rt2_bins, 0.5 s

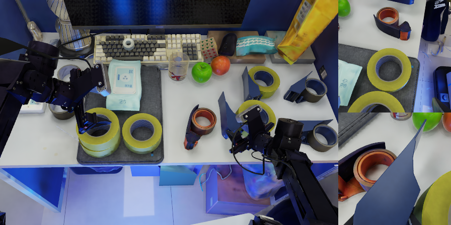R 317 -326 115, 76 34 -55, 39 -92 -3, 41. L 365 50 274, 5 -71 -70, -100 -5 -2, 87. Camera -14 -3 858, 49 -15 -86, -20 -98 6

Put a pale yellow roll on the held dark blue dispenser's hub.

0 139 109 98 128 129 73 255 129 132 129 128 126 125 1
